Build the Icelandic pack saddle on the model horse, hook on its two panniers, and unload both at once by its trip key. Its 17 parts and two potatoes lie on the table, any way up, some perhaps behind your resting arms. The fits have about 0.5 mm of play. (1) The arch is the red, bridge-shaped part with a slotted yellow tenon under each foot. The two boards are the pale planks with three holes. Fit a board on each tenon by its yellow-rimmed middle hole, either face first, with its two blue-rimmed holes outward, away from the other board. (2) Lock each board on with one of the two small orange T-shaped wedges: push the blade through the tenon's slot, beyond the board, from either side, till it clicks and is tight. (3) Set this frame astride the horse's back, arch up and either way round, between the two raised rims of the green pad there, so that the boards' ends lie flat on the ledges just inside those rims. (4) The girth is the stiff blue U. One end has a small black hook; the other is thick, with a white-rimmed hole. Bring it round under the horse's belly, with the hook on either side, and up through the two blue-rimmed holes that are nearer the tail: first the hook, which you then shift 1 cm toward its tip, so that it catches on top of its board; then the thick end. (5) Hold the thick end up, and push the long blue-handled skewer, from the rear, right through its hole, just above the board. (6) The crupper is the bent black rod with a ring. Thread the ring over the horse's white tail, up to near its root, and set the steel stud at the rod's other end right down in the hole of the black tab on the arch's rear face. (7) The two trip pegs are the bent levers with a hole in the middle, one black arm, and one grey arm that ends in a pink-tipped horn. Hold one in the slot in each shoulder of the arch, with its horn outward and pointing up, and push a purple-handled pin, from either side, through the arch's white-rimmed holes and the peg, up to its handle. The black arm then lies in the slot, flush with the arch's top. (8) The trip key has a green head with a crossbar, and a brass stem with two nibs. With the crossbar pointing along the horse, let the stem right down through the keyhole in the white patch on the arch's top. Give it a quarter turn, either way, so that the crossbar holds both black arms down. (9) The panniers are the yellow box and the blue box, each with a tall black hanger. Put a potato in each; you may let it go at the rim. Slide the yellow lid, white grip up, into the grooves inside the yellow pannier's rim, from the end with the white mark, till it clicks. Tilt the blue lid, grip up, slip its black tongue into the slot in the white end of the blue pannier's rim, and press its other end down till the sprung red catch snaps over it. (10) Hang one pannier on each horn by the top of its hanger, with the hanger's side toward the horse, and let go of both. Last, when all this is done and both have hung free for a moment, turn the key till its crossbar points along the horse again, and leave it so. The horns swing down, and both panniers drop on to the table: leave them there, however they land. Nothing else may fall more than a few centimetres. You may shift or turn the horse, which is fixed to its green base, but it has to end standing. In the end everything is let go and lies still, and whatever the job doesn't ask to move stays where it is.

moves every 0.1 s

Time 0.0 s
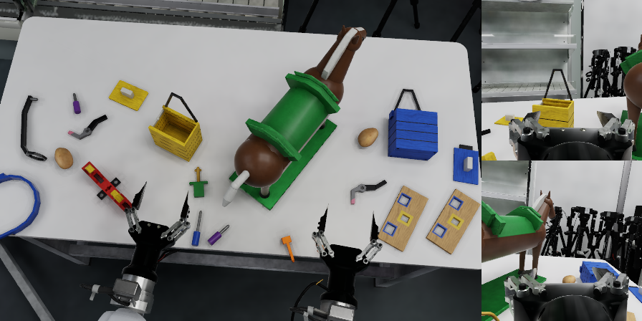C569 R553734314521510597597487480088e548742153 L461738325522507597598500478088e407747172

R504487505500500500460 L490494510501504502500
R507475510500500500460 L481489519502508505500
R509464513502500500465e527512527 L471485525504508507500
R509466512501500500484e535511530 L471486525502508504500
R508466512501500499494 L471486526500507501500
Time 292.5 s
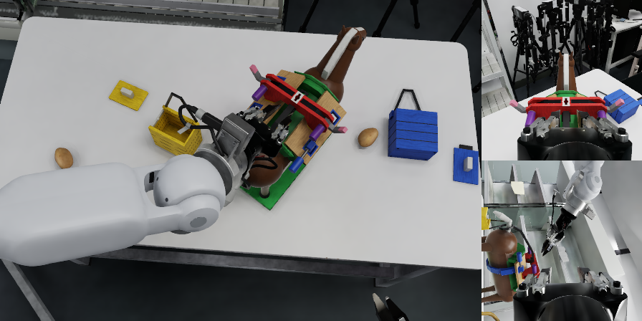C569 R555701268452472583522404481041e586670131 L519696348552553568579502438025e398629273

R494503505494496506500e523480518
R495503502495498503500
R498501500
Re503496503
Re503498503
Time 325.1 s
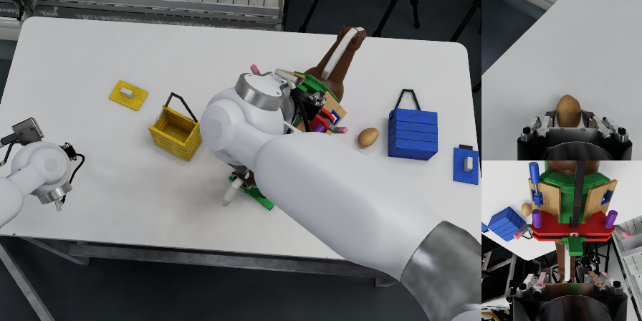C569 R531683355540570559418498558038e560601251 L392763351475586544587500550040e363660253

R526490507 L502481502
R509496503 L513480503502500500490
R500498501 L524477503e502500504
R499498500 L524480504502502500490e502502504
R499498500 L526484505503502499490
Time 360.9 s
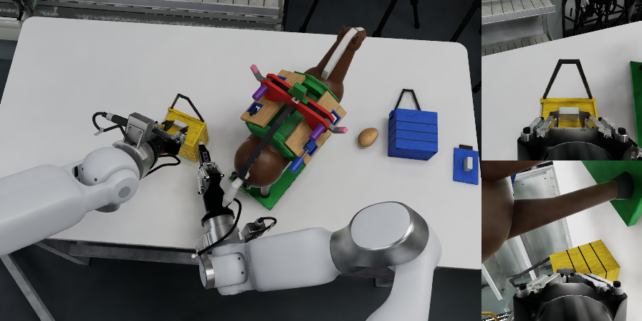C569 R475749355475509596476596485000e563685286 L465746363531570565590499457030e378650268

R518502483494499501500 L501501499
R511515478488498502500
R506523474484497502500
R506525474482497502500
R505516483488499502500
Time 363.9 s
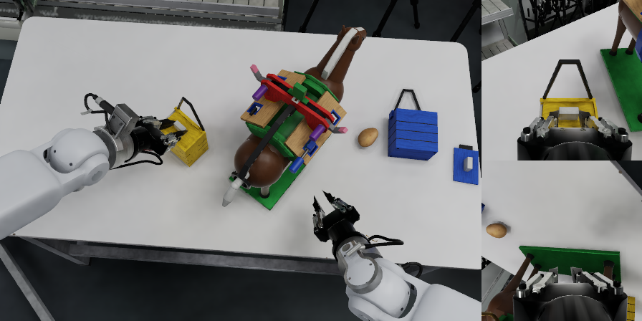C569 R541746325482565574420534450020e622660224 L465746362550570551572499431030e375649265

R522494515499507504500 L498496505502504500490
R526496519498509505500 L498496504502505500490
R534494525499512506500 L498496504501505500490
R523495516500508504500 L498496505501503500490
R522496517500507504500 L498496505502503500490
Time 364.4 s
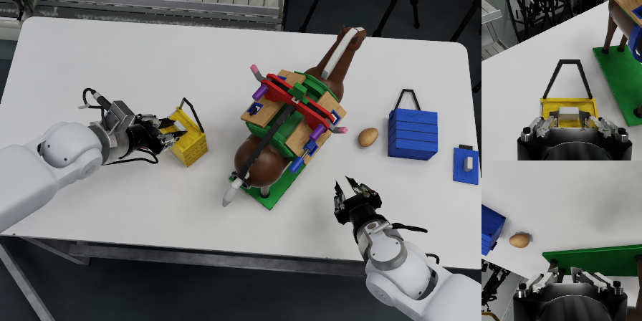C569 R552744333487566574412527461020e623661221 L465746361554570546566498425030e375649265

R525497522499509505500 L498496505502505501490
R532496527499511505500 L498496505501505500490
R521497519499508503500 L498496506501503500490
R520498519499508503500 L499496505502503500490
R523499524499509505500 L499497505502504501490
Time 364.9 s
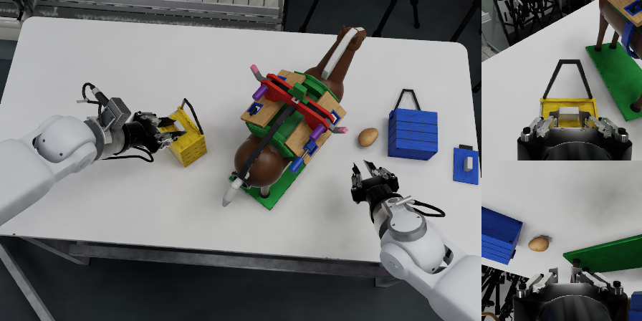C569 R563743343493566574405518475020e623660223 L465746361558570542560499420030e375649266

R530499528500511505500 L499496505501505500490
R521500519500508503500 L499496505501503500490
R519501519499507503500e495492512 L499497505502503500490
R522502525498509505500 L499497504502505501490
R528500530499511505500 L499496504501505500490
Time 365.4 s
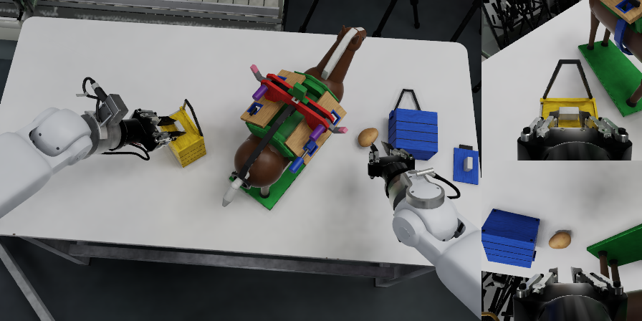C569 R574743354499567574401510490020e620657230 L465746361561570537553499415030e377649267

R520500521500508503500 L499496505501503500490
R518503520499507503500 L499496505502503500490
R520504526498509504500 L499497505502504501490
R524503532498511504500 L499496505502505500490
R517502521499508503500 L500496505502503500490
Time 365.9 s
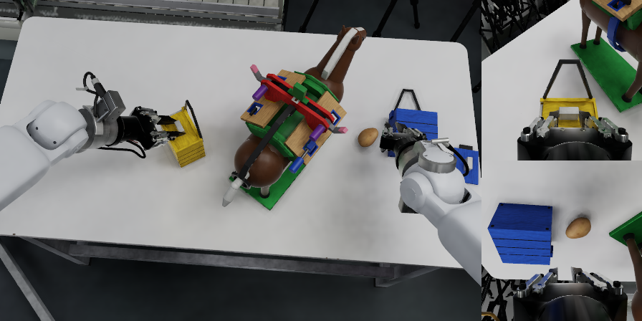C569 R583744366505569572400503504020e616655240 L465746361564570532546499411030e378649268

R517503521499508503500 L499496505501503500490
R519506526497510505500 L499496504501505500490
R519504530498510504500 L499496505502504500490
R518505530497510504500 L500496505502505500490
R517509531496511505500 L500496505502506500490
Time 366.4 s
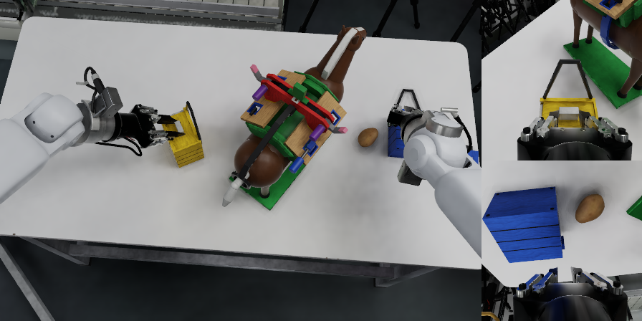C569 R590747379510573567402495520020e610656251 L465746361567570526538498408030e379649269

R513505524498508503500 L499496506502504501490
R512507521497507503500 L499498505502503501490
R510509521495508504500 L500499505
R508505519496506502500 L499500505501501500490
R510507514495506501500 L499499504
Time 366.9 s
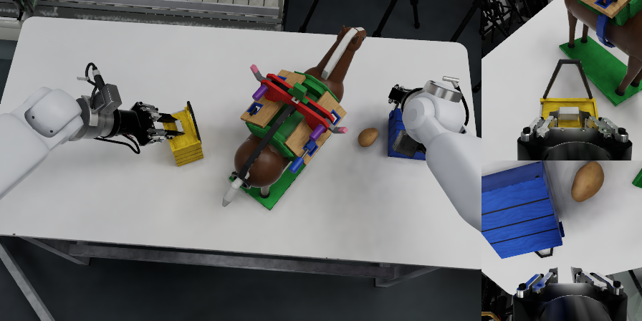C569 R593751389513578561405492531020e601658262 L465746361568570524534499406030e381650271

R509511510493507501500 L499499504
R506509510494506501500 L499499504
R506503506497503501500 L499499504
R508504500496503500500 L499499504
R507507498495503500500 L499499503
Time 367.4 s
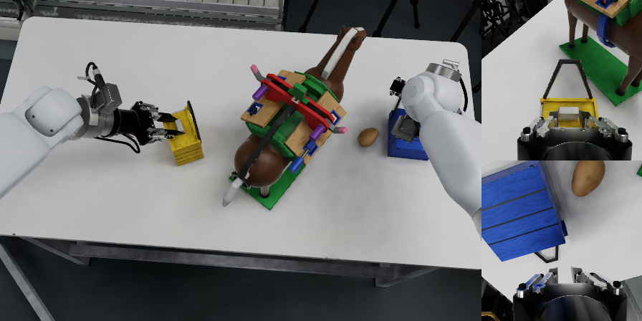C569 R595754392516584552408494538020e595660269 L465746362568570524534499406030e381650271

R504507499495502499500 L499499502
R506507498495502499500e487499509 L499499502
R506507498495502499500e486498510
R507506498495502499500
R506502499497502499500
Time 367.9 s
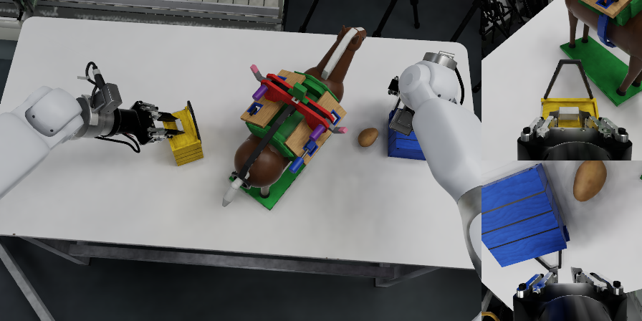C569 R596758391518588544409498541020e589660274 L465746362568570524534500406030e381650271

R505502499
R503501499
R502501499
R502501499
R502501499
R502501499
hold
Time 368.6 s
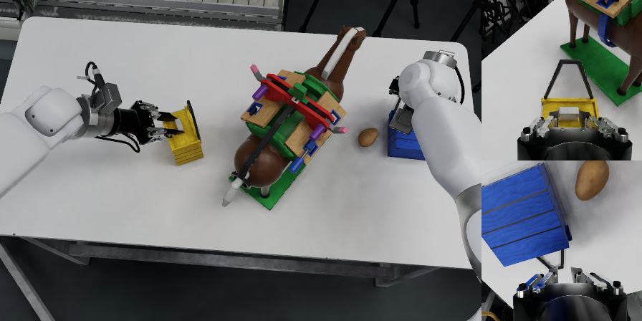C569 R597758391519588543409499542020e588661274 L465746362567570524534500406030e381650271

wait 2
L500500500500500500518
L500500500500500500518
L501500500500500500516
L502499499500501499505
L502499498
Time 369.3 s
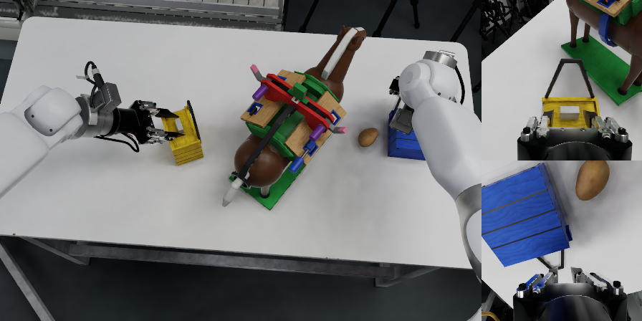C569 R597758391519588543409499542020e588661274 L464746363567570524534500406046e381650271

hold
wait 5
L493492497
L485484494
L480479495
L481479494
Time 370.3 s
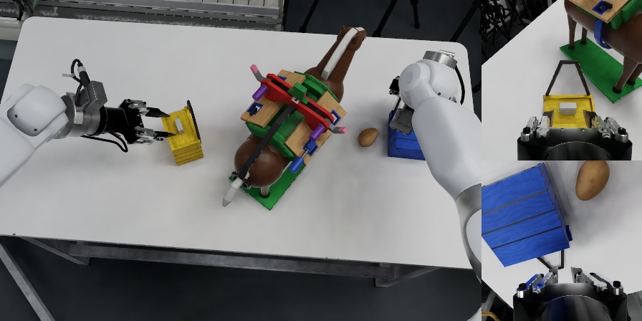C569 R597758391519588543409499542020e588661274 L459740360568569524533500406046e377648267

L489488496
L496496499
hold
hold
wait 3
R502510504
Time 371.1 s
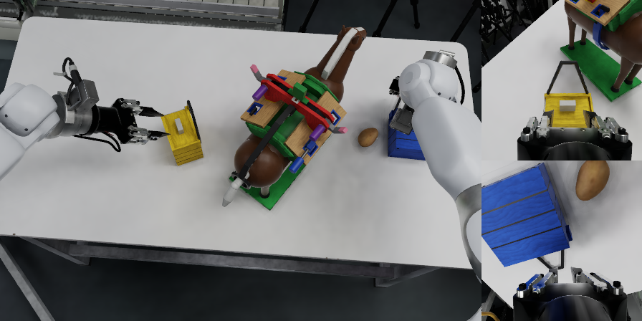C569 R597758391519588543409499542020e588661275 L457738359568569524533500406046e376646265

R504518508
R503519508
R503513508
R503510507
R502510505
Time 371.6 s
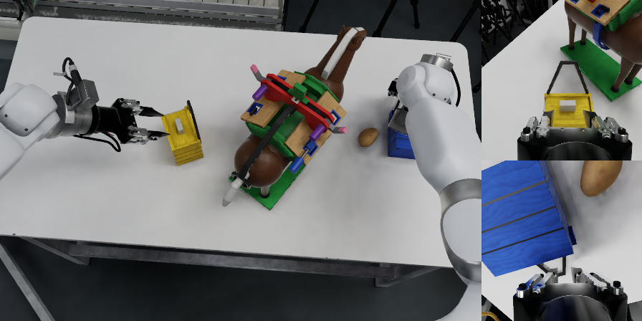C569 R599766394519588543409499542020e584667278 L457738359568569524533500406046e376646265

R502508504
R501506504
R500503503e492500505
R499504503e491500505
R501503505
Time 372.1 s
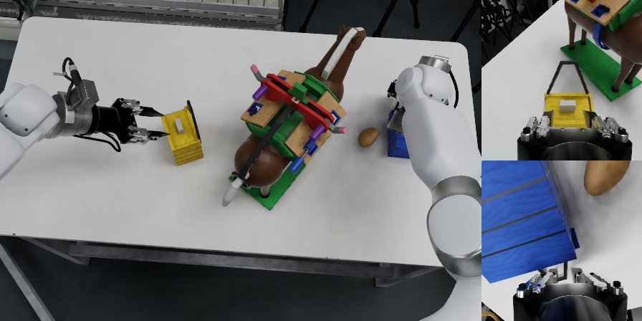C569 R599769396519588543409499542020e581669280 L457738359568569524533500406046e376646265

R501504506
R500504503
R499501501500500500480
R499499501500500501480
R498500501500500501488
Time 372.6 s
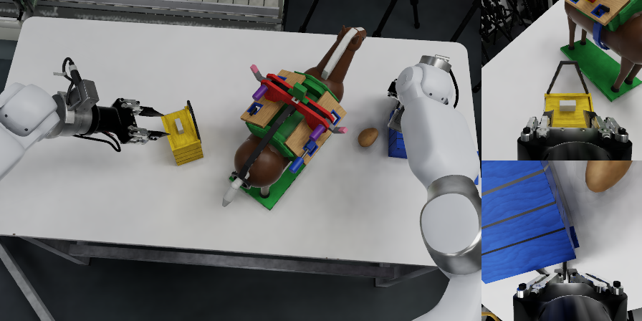C569 R600770396519589543409499542006e579671281 L457738359568569524533500406046e376646265

R498500501500500500495
R497500501500499500495
R497499501500499500495
hold
hold
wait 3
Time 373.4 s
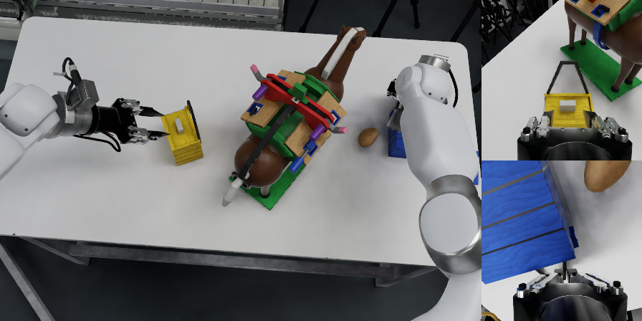C569 R599770396518589543409499542006e579671281 L457738359568569524533500406046e376646265

hold
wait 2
R502498495
R503496490
R506498480
R506500474500499500495
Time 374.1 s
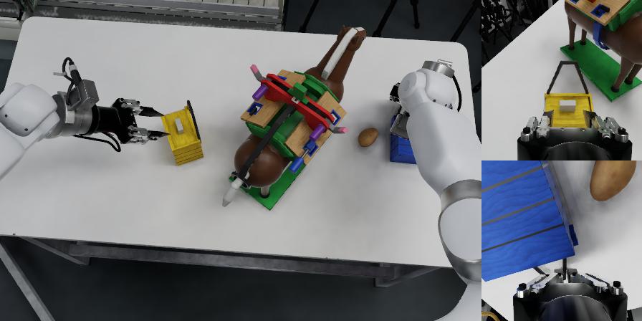C569 R601769392518588544409498542006e585666277 L457738359568569524533500406046e376646265

R503502467499496500495
R500503465499494500495
R495503464499491501495
R492503463499488501495
R489503463499485500495e522480475
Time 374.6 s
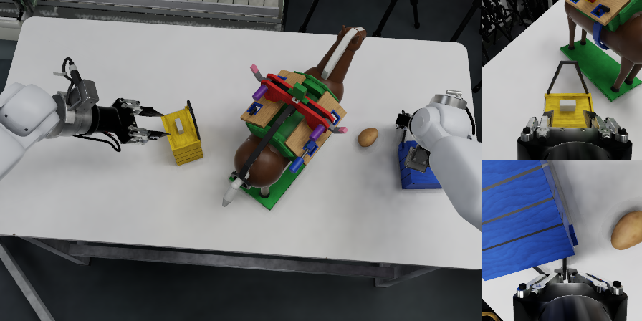C569 R600769375511588546404499527006e600657264 L457738359568569524533500406046e376646265

R485503464499483500495e518482477
R484502467499482500495
R485502470500482501495
R484502473500481501495
R485502474499481500495
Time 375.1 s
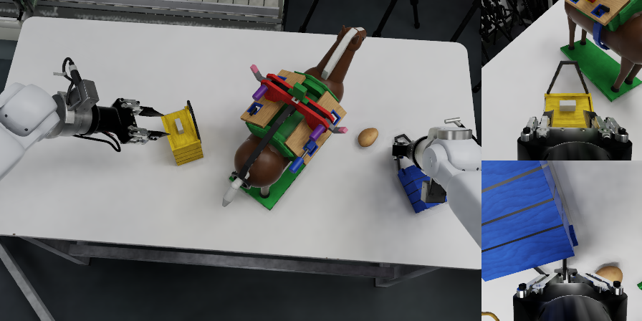C569 R591769361495588547400499492006e607651253 L457738359568569524533500406046e376646265

R486502475499482500495
R486501476500482500495
R488501476500482500495
R488501476499482501495e503492491
R489501477499482501495e503492492
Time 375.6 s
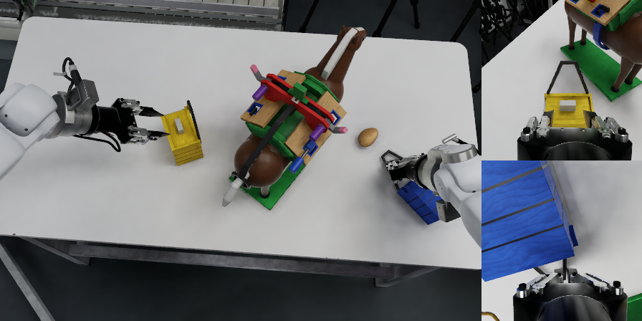C569 R584769349480589542409498459006e610648247 L457738359568569524533500406046e376646265

R491501478500482500495
R492501477500482500495
R492501476500482500495
R494500477500482500495
R495500477500482500495
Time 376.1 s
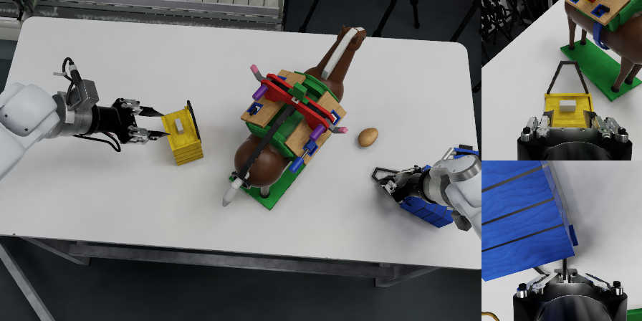C569 R579769338467589532428499430006e612646244 L457738359568569524533500406046e376646265

R497501478500482500495
R497501477500482500495
R500500478500482500495
R502500479500482500495
R504500480500482500495
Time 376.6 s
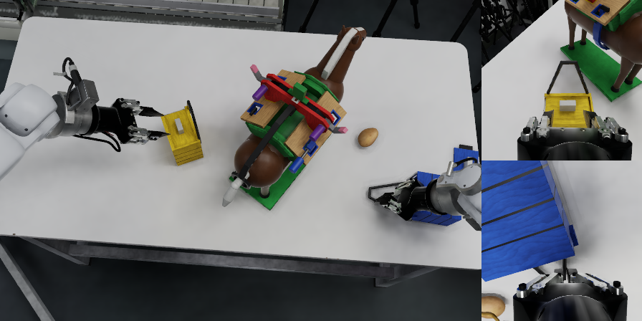C569 R576769326457588519457498410006e612645242 L457738359568569524533500406046e376646265

R504501479500482500495
R506501480500482500495
R508500483500484500495
R507501490500490500495
R506501492500492500495
